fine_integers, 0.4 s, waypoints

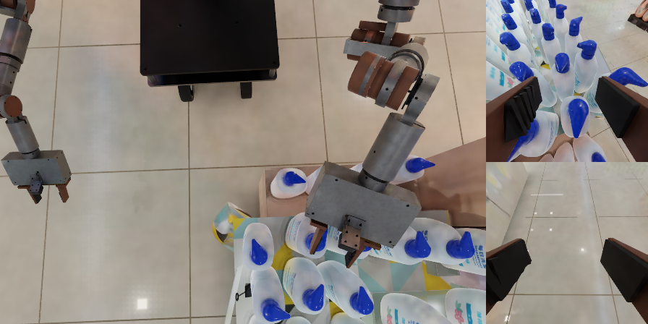R 659 -473 -94, 72 -1 -69, -1 -100 0, 72. L 821 230 287, 71 -31 -64, -40 -92 0, 55. Base. Camera 770 81 861, -19 1 -98, 6 100 0
65909,-47276,-9376,28862,-237,12339,7200,82144,23027,28680,26349,-5460,12434,5475,0,0,0

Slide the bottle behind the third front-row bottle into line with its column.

65901,-47262,-9383,28873,-241,12326,7200,89304,30150,27596,27219,-3645,12706,5586,-3,2,1
